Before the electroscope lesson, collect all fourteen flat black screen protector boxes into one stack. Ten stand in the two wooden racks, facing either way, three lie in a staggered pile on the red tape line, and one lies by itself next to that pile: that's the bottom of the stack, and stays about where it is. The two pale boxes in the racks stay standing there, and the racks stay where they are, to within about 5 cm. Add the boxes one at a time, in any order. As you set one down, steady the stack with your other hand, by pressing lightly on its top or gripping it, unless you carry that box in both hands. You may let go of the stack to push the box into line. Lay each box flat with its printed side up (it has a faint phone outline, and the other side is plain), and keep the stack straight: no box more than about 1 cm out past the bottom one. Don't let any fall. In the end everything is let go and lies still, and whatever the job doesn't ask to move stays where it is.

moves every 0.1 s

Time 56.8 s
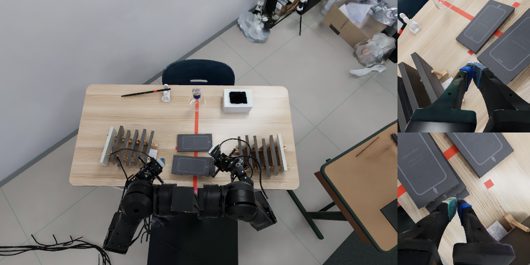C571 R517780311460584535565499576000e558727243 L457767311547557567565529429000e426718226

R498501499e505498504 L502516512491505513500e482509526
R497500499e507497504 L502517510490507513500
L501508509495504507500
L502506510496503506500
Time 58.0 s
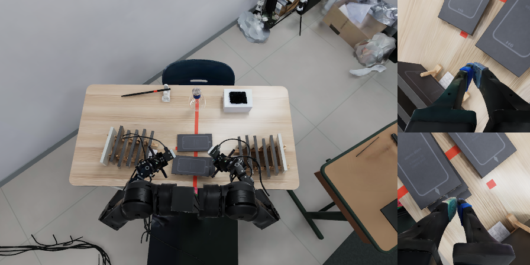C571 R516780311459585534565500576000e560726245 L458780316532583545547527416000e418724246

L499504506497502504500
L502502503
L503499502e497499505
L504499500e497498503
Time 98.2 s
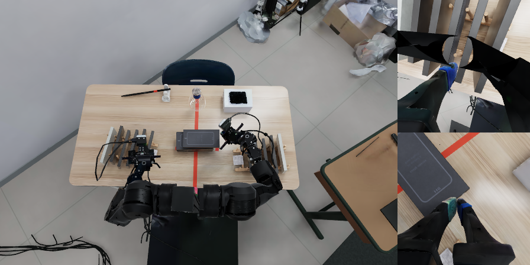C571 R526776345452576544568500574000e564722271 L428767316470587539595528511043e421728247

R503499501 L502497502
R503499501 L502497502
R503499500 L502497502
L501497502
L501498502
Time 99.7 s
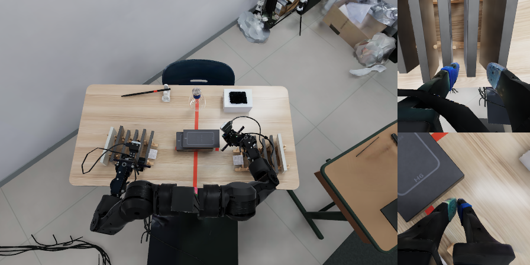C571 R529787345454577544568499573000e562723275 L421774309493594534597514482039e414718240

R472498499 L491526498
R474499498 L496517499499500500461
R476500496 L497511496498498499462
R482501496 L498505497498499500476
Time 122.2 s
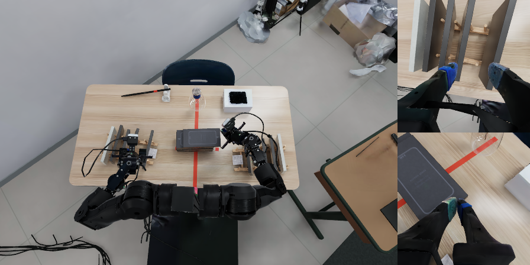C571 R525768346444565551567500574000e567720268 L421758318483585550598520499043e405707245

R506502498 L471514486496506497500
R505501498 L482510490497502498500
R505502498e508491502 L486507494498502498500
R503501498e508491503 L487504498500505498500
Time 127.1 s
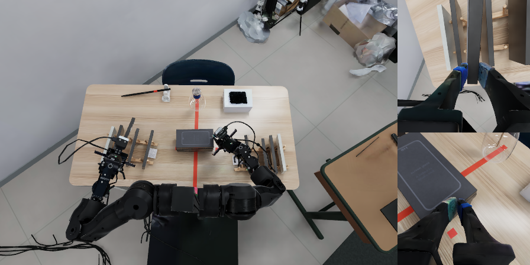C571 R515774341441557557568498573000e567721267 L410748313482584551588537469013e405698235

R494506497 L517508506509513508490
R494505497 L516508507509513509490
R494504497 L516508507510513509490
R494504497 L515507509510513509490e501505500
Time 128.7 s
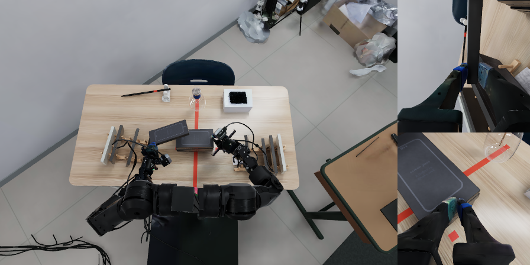C571 R514776342439555557568499573000e565722268 L447759328512536593520591463013e411716243

R499502498 L534502513512512507490
R499502498 L533502512512512507490
R499501498 L529501511511511506490
R499501498 L522500508508508504490
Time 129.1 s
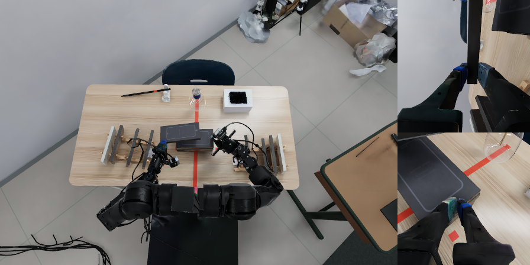C571 R514777341439555557568499574000e565722268 L459761331524525594505596473013e416723246

R499501498 L517502507507506502490
L514505505505505502490
L512507504504504502490
L509503503503502501490
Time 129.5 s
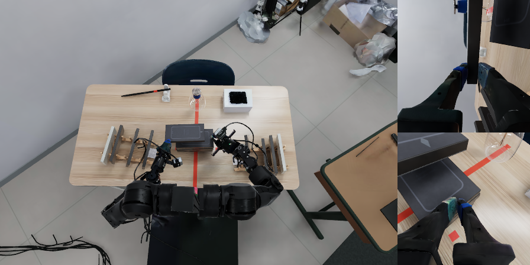C571 R514777341439555557568499574000e565722268 L463763333529520593500598479013e418726248

L505503502
L503505501
L503507500
L504506500
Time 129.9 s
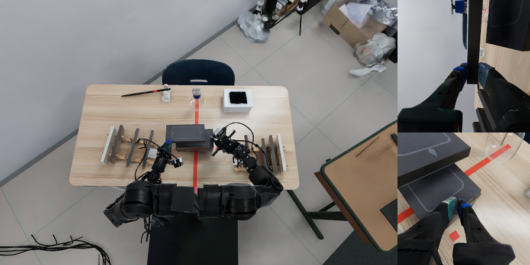C571 R514777341439555557567499574000e565722268 L463766333529520594499598479013e420727249

L504506500
L503503500
L503501500
L503499501
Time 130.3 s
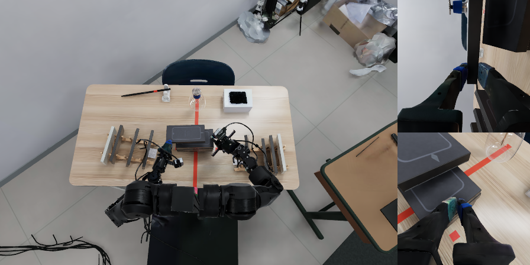C571 R514777341439555556567499574000e565722268 L464767333529520594499598479013e421728249

L503498500
L503498500
L502499500
hold
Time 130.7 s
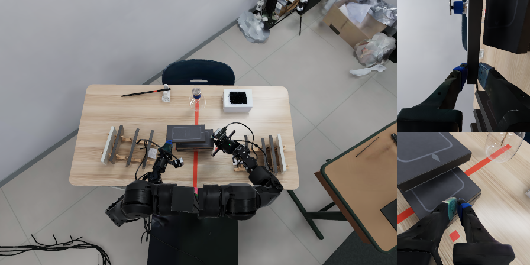C571 R514777341439555556567499574000e565722268 L464767333529520594500598480013e421728249

hold
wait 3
L501506494
L501513488500501500490
L500515491
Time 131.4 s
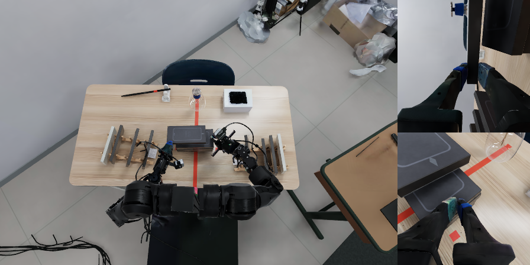C571 R514777341439555556567499574000e565722268 L464769332530518594500598481013e422728249

L500512497
L500507500
L500505500
L500503501500500500517
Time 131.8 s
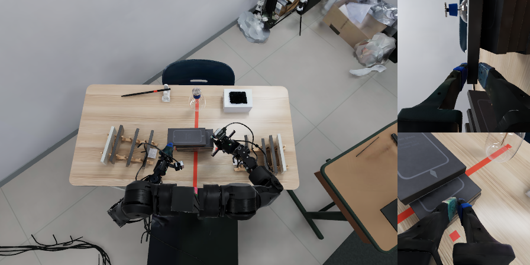C571 R513777341439555556567499574000e565722268 L464772331531519593500598480014e423729249

L500502501500500500517e506503496
L500503501500500500530e507503496
L497505500499499499518
L499509499498499500521
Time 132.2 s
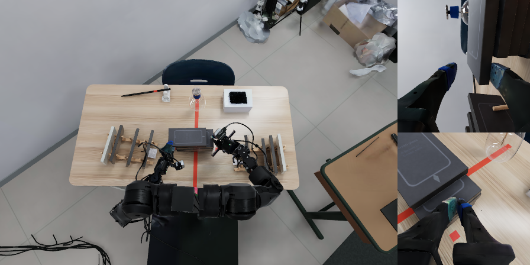C571 R513777341439555556567499574000e565722268 L465772332532518593500598481047e424730248

L497509501499499500512
L484508499499499500506
L470507498
R500488501 L464505498
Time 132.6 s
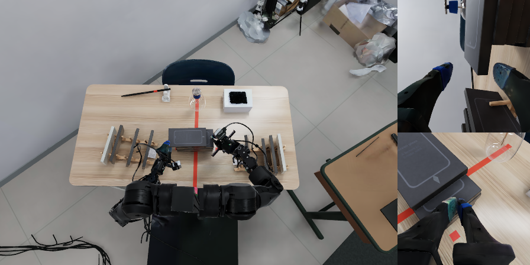C571 R513777341439556556568500574000e566722267 L460774332532517593502598482056e423729248

R499476501501501500500 L467504498498499502500e492493493
R512468496502504499500 L481494499494499498500e492491489
R529463496505509497500 L490487500489497494500
R533472488504513494540 L500485503488499491500
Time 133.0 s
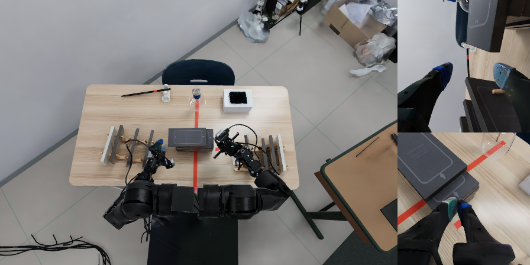C571 R519769336446559559573498568005e571717262 L454771333531524592508596472056e420726246

R526478480504515493540 L498492505487498491500
R514484484503510496534 L497497504490498494500
R515484485503510495515 L499496505490498493460
R522482484504515493500 L499498505487498491460
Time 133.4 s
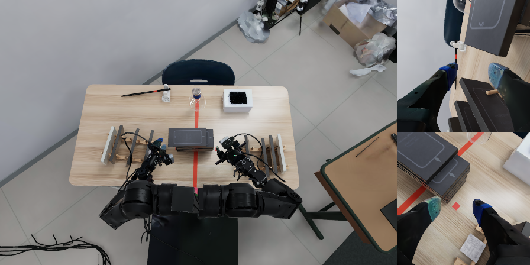C571 R526766327463563568584491554044e577709255 L455771334533536587519588456033e417724247

R516485485504511495500 L499496506491499493460
R514485484503510495500 L499496506491499493477
R521483483504513493500 L501497505488498491492
R516484487504510494500e504486489 L500495506492498493500
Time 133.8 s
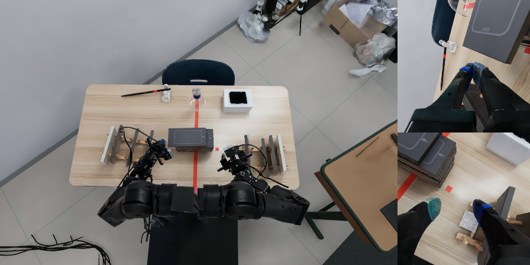C571 R533764317481566572590483539044e580702250 L455770336535545582530578445000e416724249

R514485486504510494500e502490487 L499495506491498493500
R519483483504514493500 L500497506487498491500
R512487485503510496500 L499494507491499493500
R517488488503510496500 L499495507491498493500
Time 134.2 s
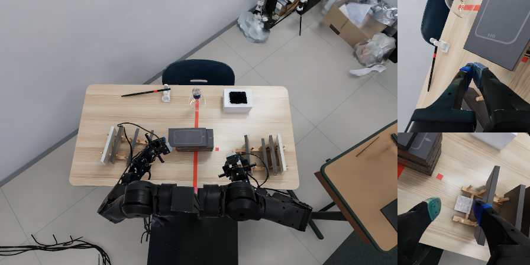C571 R539761309498567574594475525044e580699244 L456769338539553575539564434000e416724251

R527488487504514495500 L499498506487498491500
R520491490503512497500 L499496506491498493500
R522494496503511498500e488500474 L499495507492498493500
R531495500505513498500e486499474 L500499505488498492500
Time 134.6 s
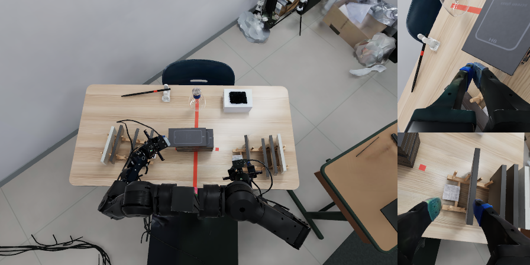C571 R548760303513567573595471509044e575699232 L457768339544559567547549426000e416725255

R529497499504511498500 L499497507491498493500
R530500503503510498500 L500495507492498493500
R534501507504511500500e484507482 L501497505489498492500
R536502508505511500500e480511479 L501496506490498492500e493494516
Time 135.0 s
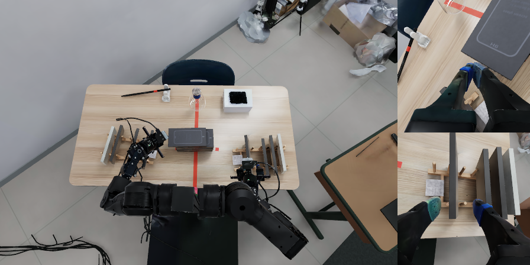C571 R560763301524567571595471496044e571699225 L458767341549563560554532422000e417726259

R533502507505511500500 L501496506492498493500e490491516
R527500509505508500500 L498498504493500496500
R522497511505506500500 L496498504494499497500
R519495511505505499500e486514493 L498499502495499497500
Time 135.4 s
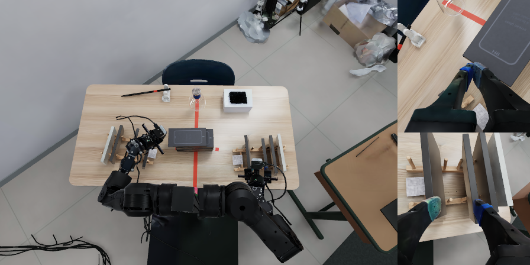C571 R569766301530567568595471486044e567701222 L458766343552565555557521421000e415724263

R516495511505504499500e484515492 L499500501496500497500e491491509
R514495509505505500500 L499500501496500498500e490488509
R512494510505503499500 L496500501497500500500
R510494510504503499500 L495498503498499500500
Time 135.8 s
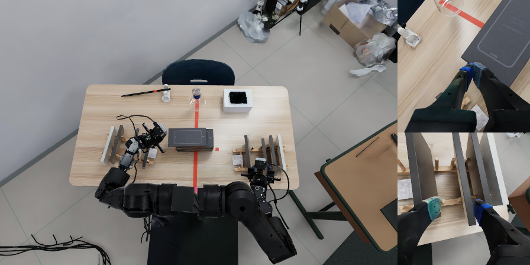C571 R573767301533567567594472481044e563705220 L459766343554565553558516420000e413721266

R508493510504502499500 L497500500
R505492510505501499500e494507498 L499499502493499496500e495492510
R504492509505500499500e493507498 L501498503488499491500e495491516
R504492509504501500500 L497496506491499494500
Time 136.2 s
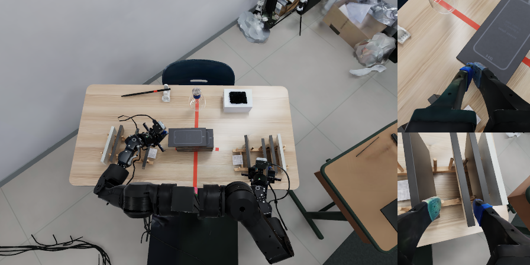C571 R574767301534567567594472480044e561706220 L459766343559566546560502420000e412720269

R504491509504501499500 L495496506497499498500
R503491510504500499500 L498498501
R502494507503500499500 L499501499
R502496505 L499501498
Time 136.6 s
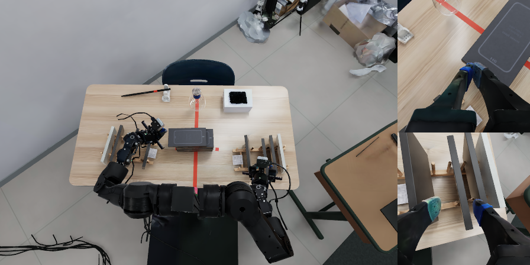C571 R574766302535565568594472479044e561706220 L459765345559566546561501420000e412719271

R501498503 L499501498
R501498501 L499501498
hold
hold
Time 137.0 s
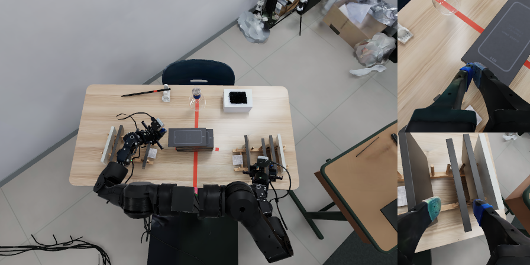C571 R575766303535564568594472479044e561706220 L459765345559566546560501420000e412719270

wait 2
R502504493500494504500 L493511493
R504508486500489507500 L486522485499500501500
R509511482498492505500 L484525483497500502500
R510511482499491505500 L492523490e497497500
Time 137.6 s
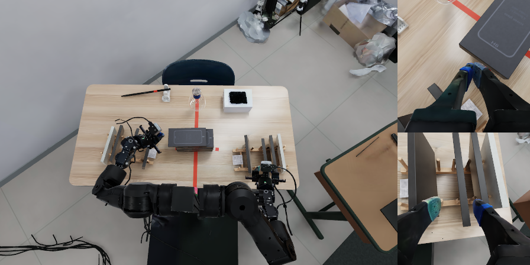C571 R575767299521565573598481489044e562702218 L455771340560567544560499420000e411719268

R510511482500487508500 L499523498e501500506
R512518482498490506500 L507515500501500502500
R510520488498493503500e499509503 L516502504
R506523495499496501500e495518504 L524497501
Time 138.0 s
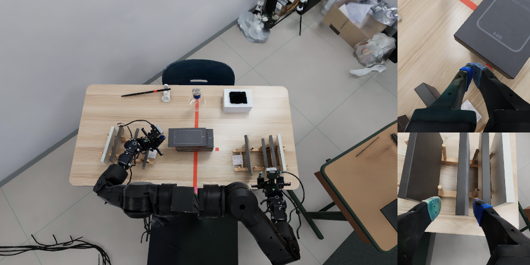C571 R579773295506566575599487504044e563701219 L457777340558568545561501421000e412720270

R505526498 L523500499
R505518498500501501460 L521499499
R505508498500501501460 L520499499e502501505
R507502499500501501470 L516499500e501500505
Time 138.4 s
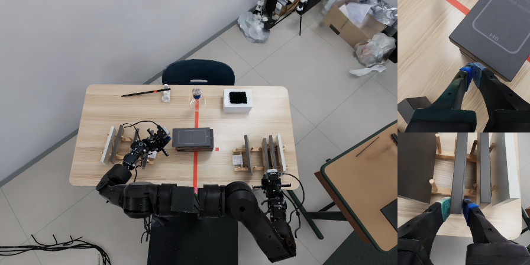C571 R581778294506565575599487503014e563705220 L463778339558569544560500420000e413721270

R506501500499500501487 L513497501
R502486500499500500487 L508496504
R498472499499500500487 L508496502
R495461501 L505497502
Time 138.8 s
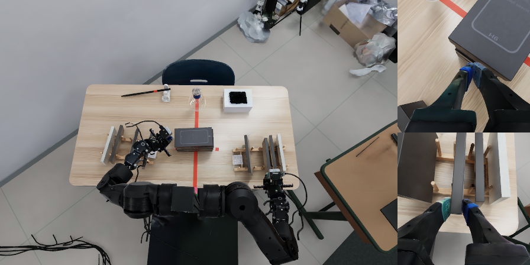C571 R581772293506567574599489502014e562701218 L465777339558569544560501420000e414721271

R496475502 L504497502
R496475501e487495488 L503491502501499497500
R496469499e481496484 L502484502502499497500
R496461501 L501481501502500497500
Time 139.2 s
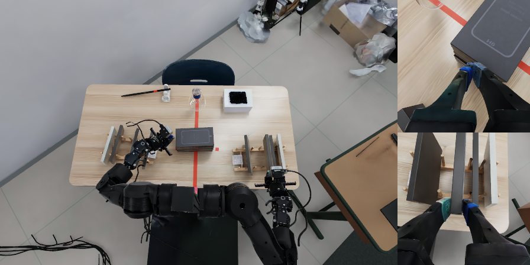C571 R580761294506567574599488503014e558697213 L467773339560566545560500420000e413721271

R492462502502498499490 L506489501504499496500
R489463502502496498490e483494488 L514496502507499493500
R492475501502497499490e481505490 L514500499505500494500
R491483506504495497490 L510504499502500496500
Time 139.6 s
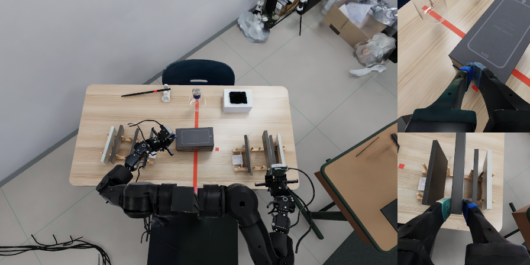C571 R577749295504565576599486507014e553695210 L470771340564558550560501420000e413721270

R486486510506491495490 L506507500501500497500
R479492514509487493490e487519500 L505507500
R479499516510486492490e487526502 L504505499
R477502518511486493490 L503502499
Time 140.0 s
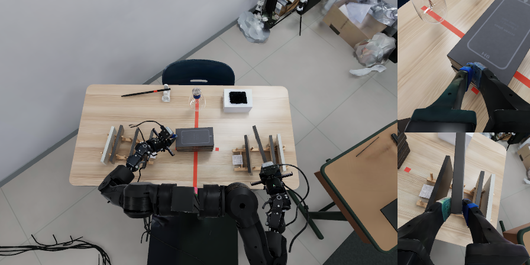C571 R569746301496556583593472523014e550701210 L471773340565557550561500421000e415722270

R476503517510485493490 L503502500
R476505516509486494490 L503502500
R476504517509485493490 L503502500
R476502518510484492490 L502502500
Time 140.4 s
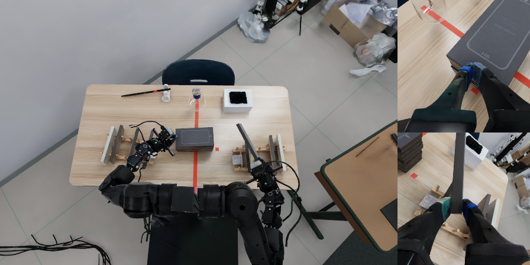C571 R560748307484547587583458538013e552705213 L471773340565557550561500421000e415723270

R476502518510484492490 L502502500e499498503
R477503518510484492490 L502503499e499498503
R476503518509484492490 L501504499
R476503518509484492490 L499503500
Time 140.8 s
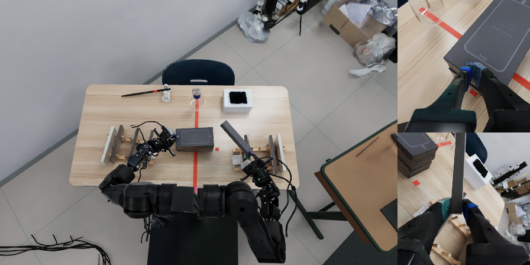C571 R550750313470538587567444548013e556710218 L473773340566556550560500420000e415722271

R476502518510484492490 L499503500
R477502517510484492490 L499503500
R476503517510484492490 L499503499
R476503517510483491490 L499503499
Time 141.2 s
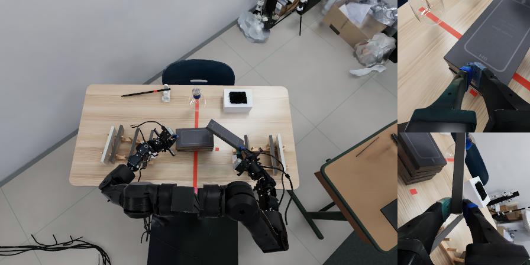C571 R541751320454532583548430553013e561714226 L473773340567556550560500420000e415722271

R476503517509483491490 L499502500
R477503517509484491490 L499502500
R477502517510484492490 L498502500
R477502517510484492490 L498501500
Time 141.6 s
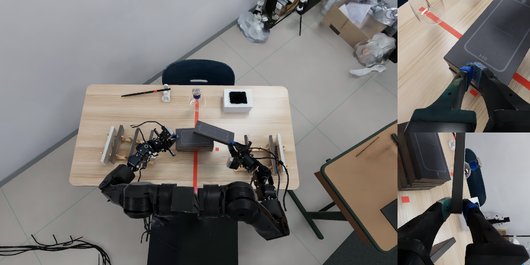C571 R531753326440528575526419552014e564718236 L473773340566556550560500420000e415722271

R478503518510484491490
R478503517509485491490
R481502516508486492490
R487500511506490495490
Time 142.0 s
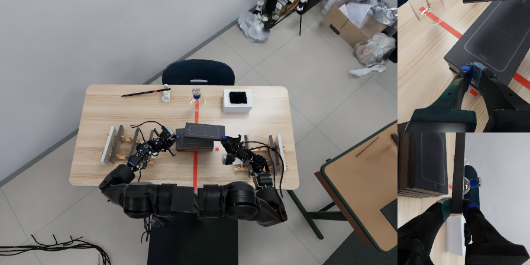C571 R523754332429528565507411546014e565722246 L473774340566556550560500420000e415722271

R492503509505493496490
R492506507505494497490
R492507506504495498490
R495506504502498499490
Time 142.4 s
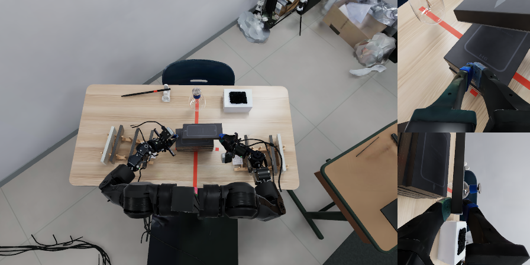C571 R521756334426529560498409541014e565724251 L472774340566556550560500420000e415722271

R496506502
R498507501
R498507501
R498507501
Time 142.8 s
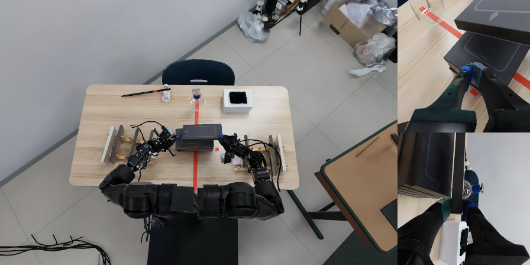C571 R521759334426530560497409541014e564724252 L472774340566556550560500420000e415722271

R497504501
R497501501
R497499501
R497499501
R497499501
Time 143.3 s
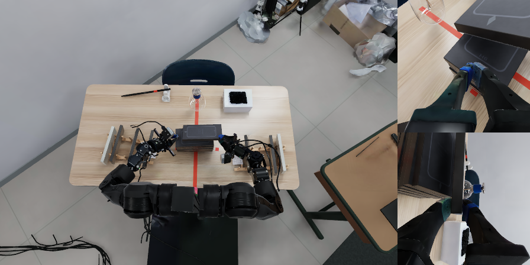C571 R521760335426529561498409541014e564725252 L472774340566556550560500420000e415722271

R497499500
R499499500
hold
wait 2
R499505499
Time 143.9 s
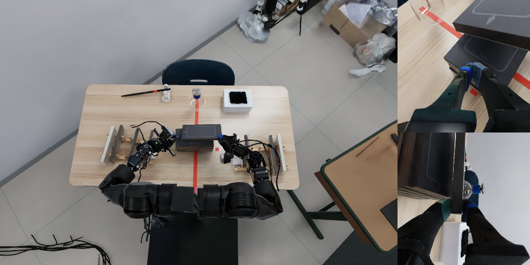C571 R520760335426528561498409541014e563725253 L472774340566556550560500420000e415722271

R499511498
R499513498
R500511499
R500506501
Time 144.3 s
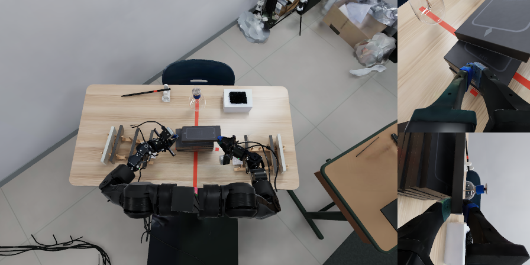C571 R520764334426528561499409541014e562726253 L472774340566556550560500420000e415722271

R500505500
R501504499500500500518
R501504498499499500518
R501505499499499500530
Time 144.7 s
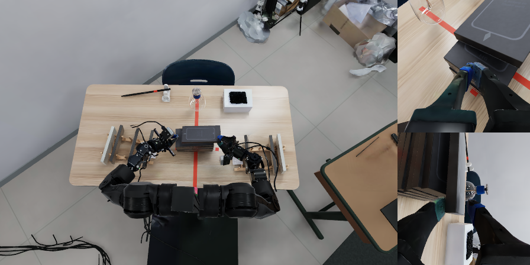C571 R520765334425527560499409541032e561727254 L472774340566556550560500420000e415722271

R501504501500500499518
R500505502500501499526
R500505502500500499518
R501506503499500499526
